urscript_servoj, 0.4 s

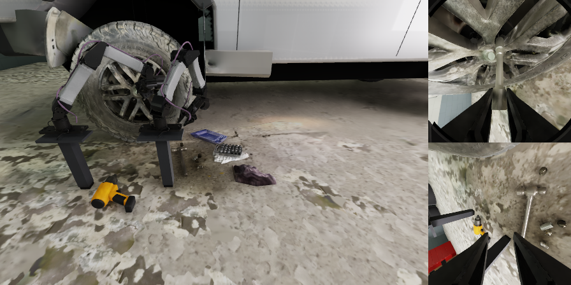R joints -32 134 68 -50 -31 -53, 267 -297 257, -5 63 -77, 21 -75 -63, 39. L joints -57 133 102 -63 -63 -23, 357 -51 430, 73 51 -46, -18 -51 -84, 21. Camera -878 -454 789, 86 -4 -51, -4 -100 0
servoj([-0.5540, 2.3461, 1.1939, -0.8785, -0.5373, -0.9182]) # right
rq_move(144) # right
servoj([-0.9974, 2.3228, 1.7742, -1.0958, -1.0917, -0.4075]) # left
rq_move(194) # left

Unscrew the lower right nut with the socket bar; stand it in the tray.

rq_move(140) # right
servoj([-0.9978, 2.3264, 1.7799, -1.0775, -1.0917, -0.3990]) # left
rq_move(255) # left
